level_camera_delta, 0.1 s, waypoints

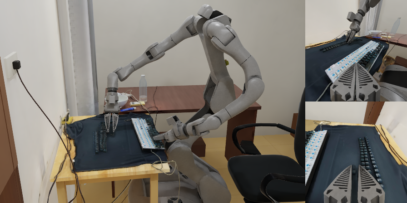R -257 836 1777, 0 81 -58, -99 -7 -10, 23. L 15 831 1658, -69 47 55, 63 0 78, 0. Camera 874, 0 34 94, 100 0 0

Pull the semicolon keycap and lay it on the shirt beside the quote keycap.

R504498506501501500500 L500500500500500501500
